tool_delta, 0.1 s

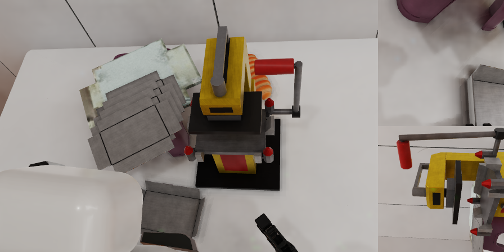R -14 659 176, -55 -5 83, 2 100 7, 34. L -324 825 265, 56 80 22, 83 -52 -20, 14. Camera 859, -18 85 49, 98 21 0

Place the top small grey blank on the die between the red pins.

R500500500500500500499 L505506473494511491509
